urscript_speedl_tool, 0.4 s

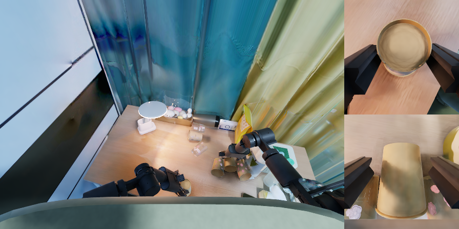R 344 881 447, 10 96 27, 99 -7 -14, 68. L 68 866 285, 50 86 12, 28 -2 -96, 56. Base. Camera 935, 1 75 66, 100 -1 0

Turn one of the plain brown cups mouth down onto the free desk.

speedl(in_tool([-0.001, 0.000, 0.065, 0.00, 0.00, 0.00]), a=5) # right
rq_move(33) # right
speedl(in_tool([0.001, 0.000, 0.000, 0.00, 0.00, 0.00]), a=5) # left
rq_move(76) # left
set_base([0.000, 0.000, 0.000])
